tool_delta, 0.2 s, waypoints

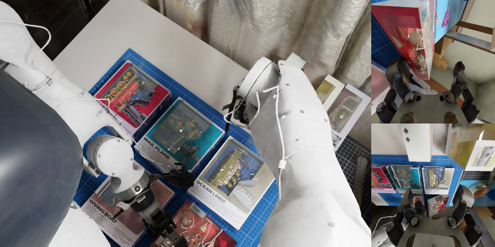R 159 903 301, 5 100 7, 80 0 -60, 105. L -29 986 72, 53 56 -64, 45 -82 -35, 105. Camera 1092, 0 94 33, 100 0 0

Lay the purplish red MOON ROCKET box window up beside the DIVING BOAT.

R500500500500500500501 L497504462502500500501
